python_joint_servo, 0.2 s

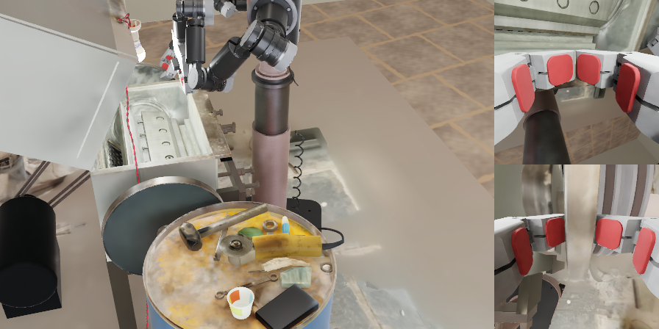R joints -87 77 -146 119 -10 -82 -144, 493 -245 37, 53 20 -82, 34 -94 -1, 15. L joints -124 -108 148 -112 -31 120 -107, 327 58 164, 6 -34 -94, 36 -87 34, 0. Torso joints 206. Base. Head 24 60. Camera -91 2080 1378, 7 -79 -61, -100 -9 0
right.servo_j([-1.510, 1.341, -2.540, 2.070, -0.176, -1.426, -2.515])
right.gripper.move(0.015)
left.servo_j([-2.163, -1.891, 2.591, -1.958, -0.540, 2.100, -1.867])
left.gripper.move(0.000)
torso.move(0.206)
base.move(0.000, 0.000, 0.000)
head.move(0.418, 1.047)

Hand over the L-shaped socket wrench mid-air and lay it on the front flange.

right.servo_j([-1.554, 1.329, -2.544, 2.083, -0.217, -1.399, -2.510])
head.move(0.416, 1.047)
